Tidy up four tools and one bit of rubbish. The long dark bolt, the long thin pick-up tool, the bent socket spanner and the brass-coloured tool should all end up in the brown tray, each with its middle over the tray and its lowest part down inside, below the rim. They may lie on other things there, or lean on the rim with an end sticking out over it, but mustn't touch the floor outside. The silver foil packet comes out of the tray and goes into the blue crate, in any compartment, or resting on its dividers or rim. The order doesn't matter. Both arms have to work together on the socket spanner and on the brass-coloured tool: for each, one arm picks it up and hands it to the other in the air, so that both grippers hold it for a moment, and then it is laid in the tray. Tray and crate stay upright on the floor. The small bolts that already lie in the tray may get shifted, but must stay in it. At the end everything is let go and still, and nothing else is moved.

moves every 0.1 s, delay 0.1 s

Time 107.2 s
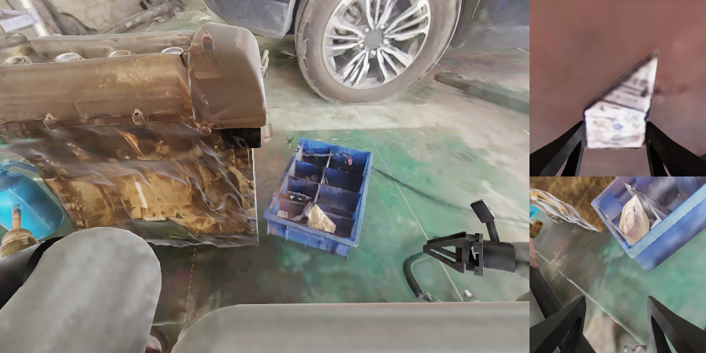C545 R586637325423545545564554555049e600590222 L356689252498600497591501459048e406565247

L500493501
L500487501
L504481504
L504475510501502502490
L511475517503503503490
L516477524504504504490
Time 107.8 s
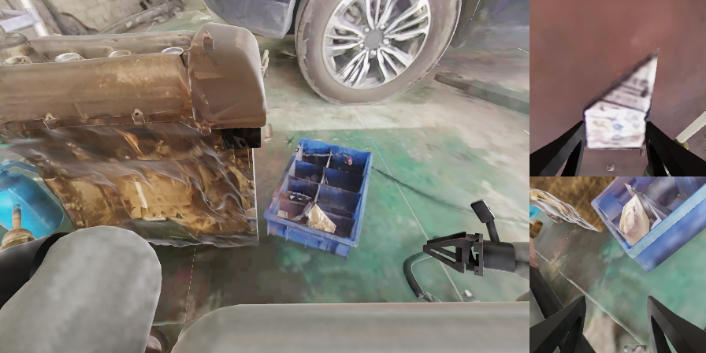C545 R586637325423545545564554555049e600590222 L363684252499600497590500457048e405557248

L521480523503504504490
L522481522503504504490
L521480522503505505490
L521480522503505505490
L523480522503505504490
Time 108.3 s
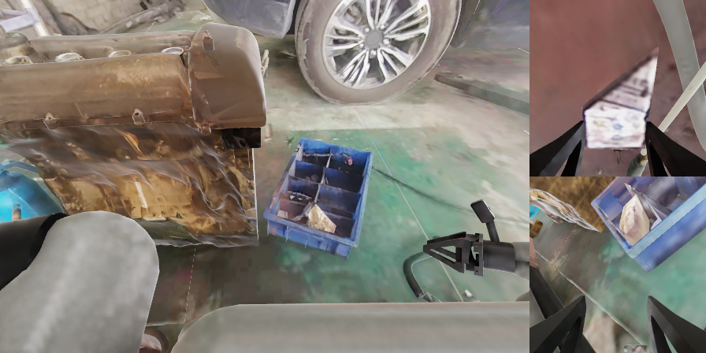C545 R586637325423545545564554555049e600590222 L377677261493600501586507450048e404545250

L523480521503504504490
L522481520503504504490
L522481521503505504490
L523481521503505504490
L524481520503504504490
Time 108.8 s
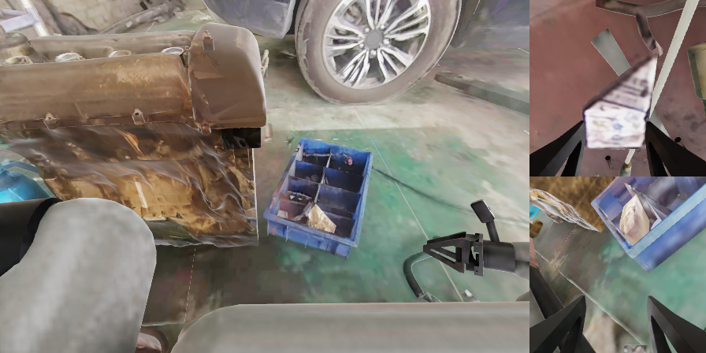C545 R586637325423545545564554555049e600590222 L392670270487599506581514444048e404538251

L524482520503505504490
L524483520503506504490
L524484521503507504490
L524484521502507503490
L525485522502509502490
